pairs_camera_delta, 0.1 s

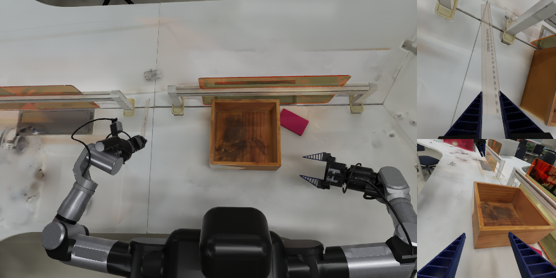R 367 107 1159, -88 -16 44, 16 -99 -2, 71. L -273 12 1248, 26 -23 94, 85 -40 -33, 28. Camera 1406, -6 -24 -97

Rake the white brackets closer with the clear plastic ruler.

R: position x=+0 y=+0 z=+0 grip=+1 | L: position x=+8 y=-36 z=+6 rotation rx=-0.4 ry=-4.7 rz=+6.3 grip=-28
